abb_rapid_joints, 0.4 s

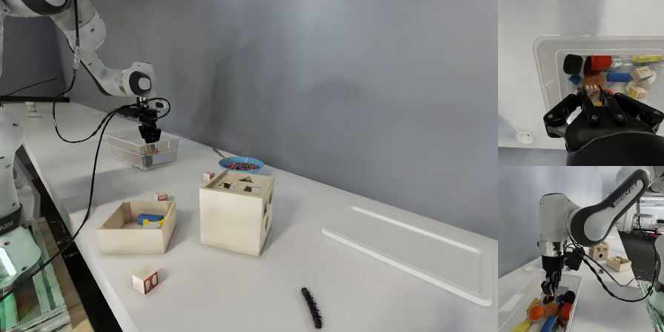R joints 28 14 3 -117 -3 132 25, 512 298 75, 2 0 -100, -14 99 -1, 30. Camera 59 -748 357, 68 66 -32, 70 -71 4
MoveAbsJ [27.8,14.1,2.8,-117.2,-2.7,132.4,25.2], vmax, fine, tool0;
g_MoveTo 29.6;

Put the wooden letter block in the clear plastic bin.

MoveAbsJ [27.9,17.3,3.1,-116.0,-2.1,133.6,25.3], vmax, fine, tool0;
g_MoveTo 0.5;
